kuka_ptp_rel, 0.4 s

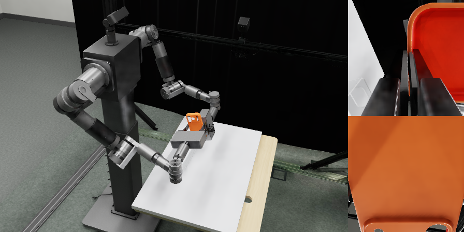R joints 130 -104 -52 -65 58 116 76, 485 -95 260, 1 100 0, -96 1 -27, 79. L joints -114 -99 119 -71 -90 60 8, 507 -77 182, -1 -100 -1, -28 -1 96, 1. Camera 870 -1474 1298, -28 78 -56, 94 34 0

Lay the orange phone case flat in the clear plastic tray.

R: PTP_REL {A1 0.17, A2 1.55, A3 0.71, A4 0.22, A5 0.65, A6 1.50, A7 0.14}
R: GRIP(80.0)
L: PTP_REL {A1 0.07, A2 0.41, A3 0.57, A4 -0.65, A5 0.29, A6 -0.29, A7 -0.76}
L: GRIP(0.0)
